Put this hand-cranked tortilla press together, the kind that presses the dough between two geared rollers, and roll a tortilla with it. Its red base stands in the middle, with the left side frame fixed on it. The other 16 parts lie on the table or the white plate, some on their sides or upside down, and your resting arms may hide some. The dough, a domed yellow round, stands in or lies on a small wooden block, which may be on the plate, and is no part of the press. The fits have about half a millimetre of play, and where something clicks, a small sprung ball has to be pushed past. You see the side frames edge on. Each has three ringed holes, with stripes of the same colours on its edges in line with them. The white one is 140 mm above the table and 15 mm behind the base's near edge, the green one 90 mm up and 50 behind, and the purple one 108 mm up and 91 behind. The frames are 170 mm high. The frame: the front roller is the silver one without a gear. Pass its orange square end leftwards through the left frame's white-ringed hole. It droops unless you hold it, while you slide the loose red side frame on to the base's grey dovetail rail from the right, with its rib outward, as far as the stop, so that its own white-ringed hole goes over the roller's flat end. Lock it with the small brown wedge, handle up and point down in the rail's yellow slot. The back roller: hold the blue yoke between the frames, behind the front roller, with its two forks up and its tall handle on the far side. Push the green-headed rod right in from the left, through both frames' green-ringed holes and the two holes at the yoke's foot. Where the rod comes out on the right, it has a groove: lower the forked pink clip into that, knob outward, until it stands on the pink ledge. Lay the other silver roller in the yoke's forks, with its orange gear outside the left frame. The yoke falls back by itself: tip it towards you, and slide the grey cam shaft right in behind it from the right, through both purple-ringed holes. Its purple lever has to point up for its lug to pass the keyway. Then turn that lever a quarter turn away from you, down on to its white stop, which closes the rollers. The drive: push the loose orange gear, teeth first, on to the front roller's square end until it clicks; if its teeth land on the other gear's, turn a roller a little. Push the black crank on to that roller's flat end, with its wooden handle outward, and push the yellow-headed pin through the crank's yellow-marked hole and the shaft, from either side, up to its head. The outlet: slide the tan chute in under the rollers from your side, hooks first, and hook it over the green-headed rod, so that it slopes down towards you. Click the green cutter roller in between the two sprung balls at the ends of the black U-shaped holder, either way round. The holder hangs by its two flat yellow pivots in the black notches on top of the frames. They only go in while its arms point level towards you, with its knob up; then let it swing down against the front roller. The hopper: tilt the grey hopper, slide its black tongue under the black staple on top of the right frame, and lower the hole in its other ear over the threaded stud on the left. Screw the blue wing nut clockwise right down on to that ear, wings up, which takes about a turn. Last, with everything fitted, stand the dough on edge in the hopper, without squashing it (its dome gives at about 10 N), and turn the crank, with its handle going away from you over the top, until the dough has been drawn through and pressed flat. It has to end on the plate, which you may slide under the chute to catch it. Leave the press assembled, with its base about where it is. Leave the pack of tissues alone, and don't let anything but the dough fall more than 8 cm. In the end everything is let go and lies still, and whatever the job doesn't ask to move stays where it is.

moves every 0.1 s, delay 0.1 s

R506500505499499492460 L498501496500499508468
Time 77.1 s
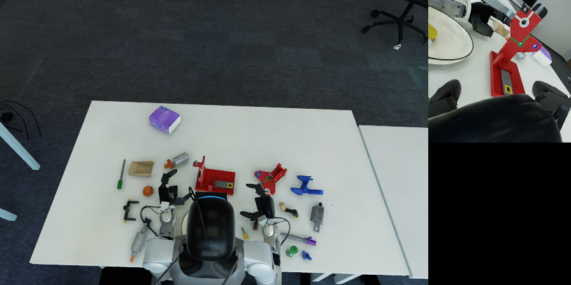C556 R534741349412525540520443580091e551738274 L473741365582477553443472577093e460742287

R512500510499498484460 L496501492500498516468
R517500514499497478460 L495501490501498523475
R518500514499498477469 L497501490502498525487
R519500515499498476480 L497502489502499525495
R521501516498499476490 L498502489502499525500
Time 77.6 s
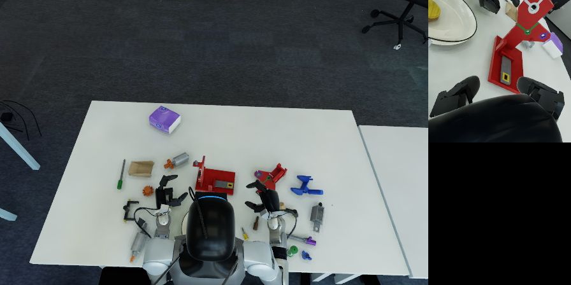C556 R539741354420549535500441581044e557736279 L470742361584499554451456575067e457741284

R522500517498498476500 L498502489502500525500
R522500517498498477500 L498502489502501525500
R523500517499498477500 L497503488502502525500
R523500517499499477500 L497504488503502525500
R522500517499498476500 L496504488503503525500
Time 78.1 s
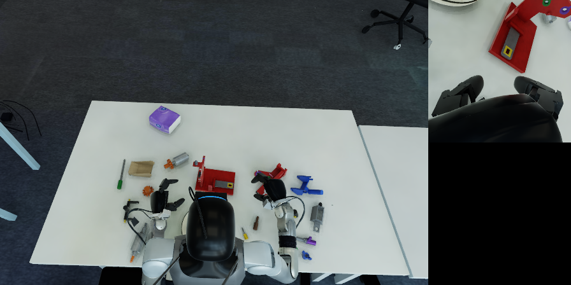C556 R547741361440574530475448582042e564731287 L469744356581527552472440575067e452739279

R522499516499498476500 L497503488504503524500
R524498516500498476500 L495502487504504524500
R525497516500498477500 L494503487504504524500
R526496516500498477500 L493503487503505524500
R527496516501498476500 L494503487503506524500
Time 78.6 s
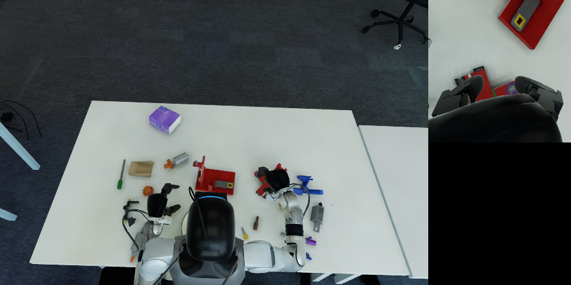C556 R555740368467591526454461580042e569725295 L468745350571551548501431572067e447736274

R527496516501498476500 L493502487503507524500
R528495516501498476500 L492502486503508523500
R527496515501498477500 L491502486503508523500
R528496514502498477500 L490502486503508523500
R526497513502498477500 L489502486502509522500
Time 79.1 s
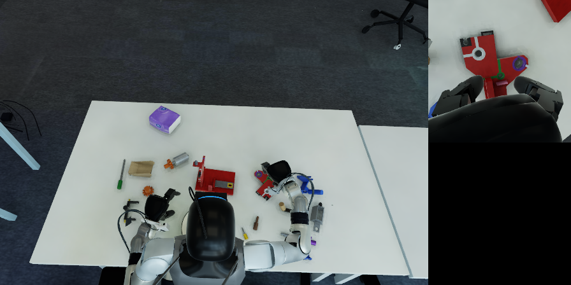C556 R565741374503597524437483576042e572718302 L465747343555573541537435566067e439731271

R526499512502499477500 L488502485502510522500
R522503511503499477500 L487501485501511522500
R520506510504499476500 L487500485501511521500
R515501508504500484500 L485499485501511521500
R511495507503501492500 L484499484500511520500
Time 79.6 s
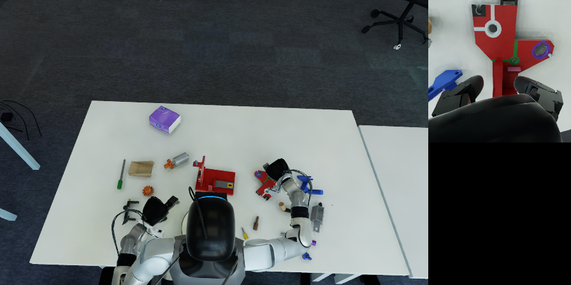C556 R571745376530592525431503572042e572716305 L462747337539585534564448556066e433725270

R506491506503501499500 L483498484500512520500
R506490505503502500500 L482498484500513520500
R505490504503502500500 L481497484499513519500
R505490505504502500500 L480496484499514519500
R506490505504502500500 L479495484499514518500
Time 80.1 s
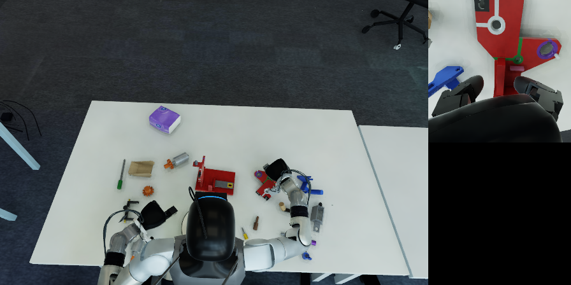C556 R571745376530592525431503572042e572716305 L456747329520595525587471540066e426715269

R506490505504502500500 L478495483498514518500
R505490504503502500500 L477495483497514517500
R505490504503502500500 L476494484497515517500
R506490504503502500500 L475494484497515516500
R506490504503502500500 L474495484496515516500
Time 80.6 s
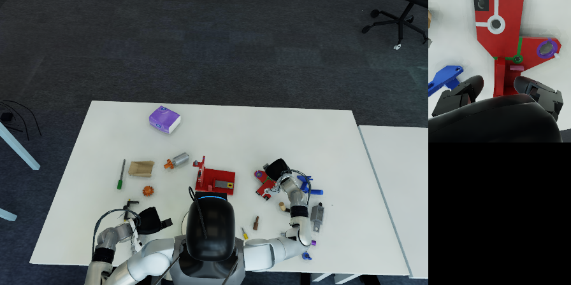C556 R571745376530592525431503572042e572716305 L448745320502599517599495516066e422706270

R506490504503502500500 L474496484495515516500
R506490504503502500500 L476496486495514515500
R506490504503503500500 L481497491497509510500
R506490505503503500500 L483498494497508509500
R506490505503503500500 L485499495497508508500
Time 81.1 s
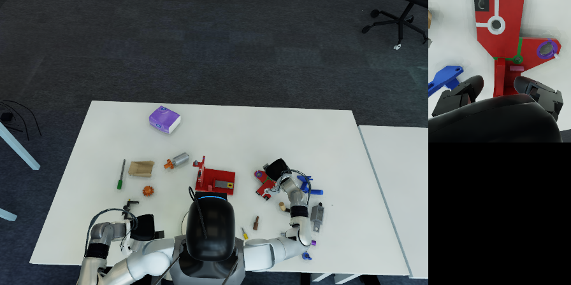C556 R571746376530592525431503572042e572716305 L441745314488599510599512495066e420701272

R505490505504502500500 L485499495497508508500
R506490505504502500500 L487499497499506507500e497486504
R505490505504502500500 L489501499499506507500e497484505
R505490504503502500500 L490502502499507507500
R505490504503502500500 L491504503499508506500
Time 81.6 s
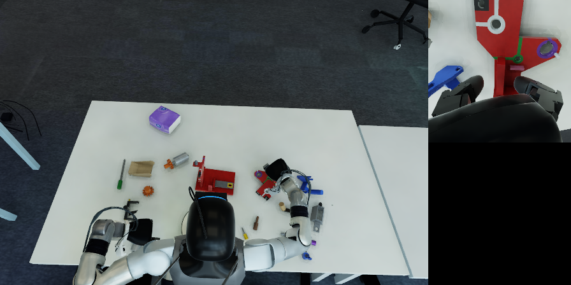C556 R571745376530592525431503572042e572716305 L438745311480598508596522480066e419697274

R505490504503502500500 L491505501498508506500
R505490504503502500500 L493503501499504504500
R505490504503502500500 L495501502
R505490504503502500500 L496499503
R505490504503502500500 L496499503
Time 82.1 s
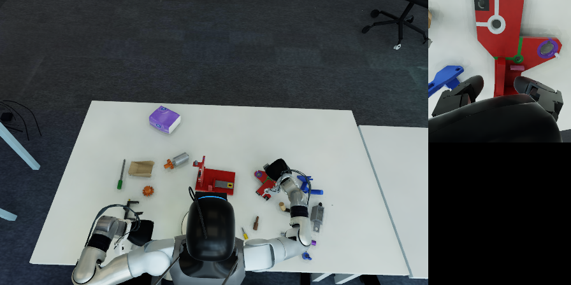C556 R571745376530592525431503572042e572716305 L436747310476597506593525472066e418696276

R505490504503502500500 L496498503
R505491504503502500500 L496498503
R504493503 L496498504
R503496502 L496498504
R502497502 L496499504
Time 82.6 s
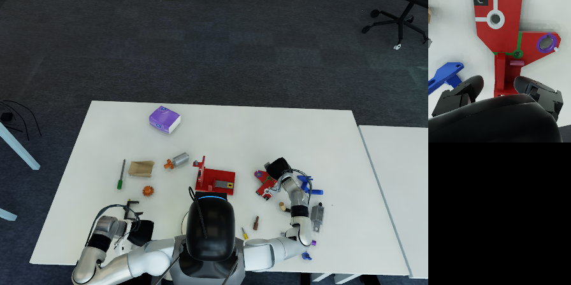C556 R572744377531592526432502573042e572715305 L437747310476597507593525472066e418696276

R502497501 L496499504
R502498501 L496498504
R502498501 L495498504
R502498501 L495498504
R502498501 L495498504
R502498501 L495498504
R502498501 L495498504
R502498501 L496499503
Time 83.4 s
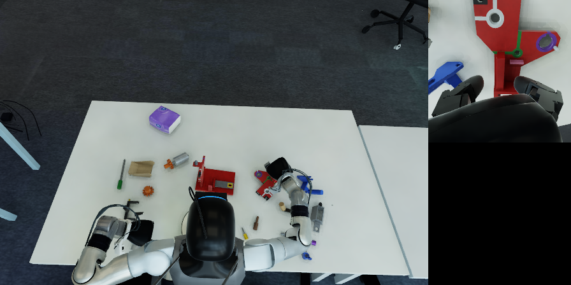C556 R572744377531591526432502573042e572715306 L436747311476597507593525472066e418696276

R502498501 L497499503
R502499501 L497499503
L497499502
L497499502
L497499502
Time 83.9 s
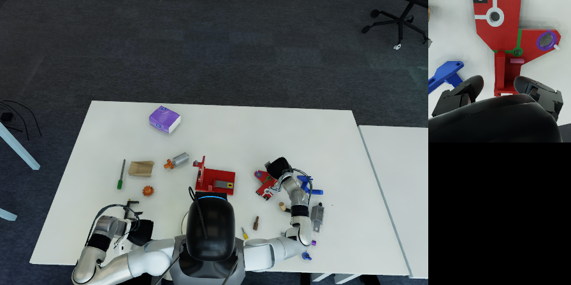C556 R572743377531591527432501573042e572715306 L436747311476597507593525472066e418696276

L497499503
L497499502
L497499502
L497499502
L498498503
L498498503
L498499502
L499499501
L499499502
L499499502
L499499502
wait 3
L497507501499497500500
L496513502499496500500
L495517501499495500500
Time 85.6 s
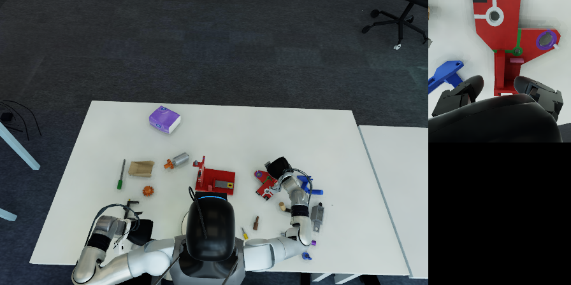C556 R572743378531591527432501573042e572715306 L436749312476597506594525475066e418696276

L495514500499496501500
L496512499
L497510500
L497510500
L498509500
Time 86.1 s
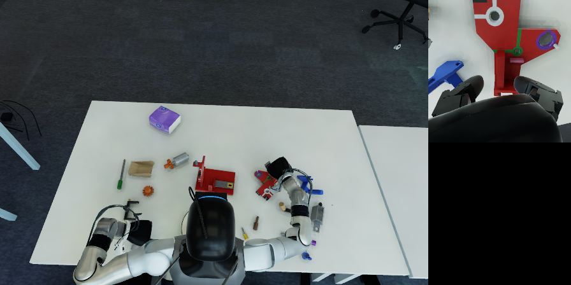C556 R572743378531591527432501573042e572715306 L434754312475597505594525478066e418697277

L498509500e499496504
L498509500e499495505
L498506500
L500503500
hold
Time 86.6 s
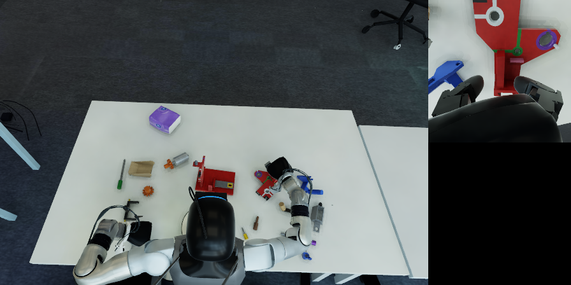C556 R572743378531591527432501573042e572715306 L433756312475597505594525478066e418697279

hold
hold
hold
hold
hold
hold
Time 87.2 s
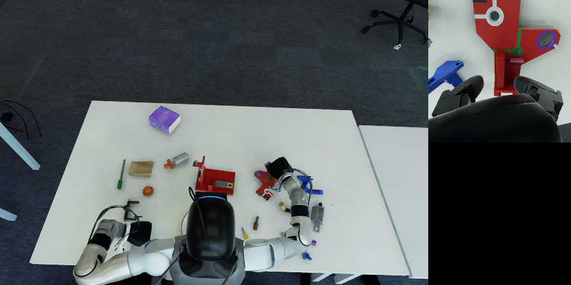C556 R572743378531591527432501573042e572715306 L433757312475597505594526478066e418697279

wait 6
L501500500500500500460
L500500500500500500460
L500500500500500500460
L500500500500500500462
L500500500500500500468
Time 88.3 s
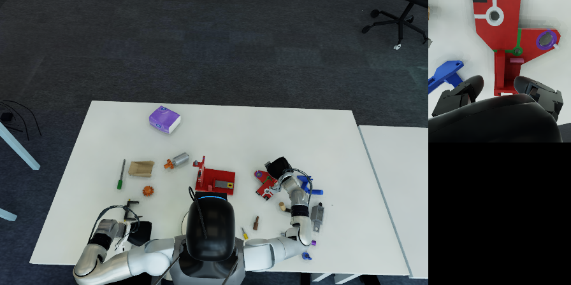C556 R572743378531591527432501573042e572715306 L433757312475597505594526478036e418697279

L500500499500500500468
L500500499500500500468
L500495500
L501490500
L501480500
L503472502
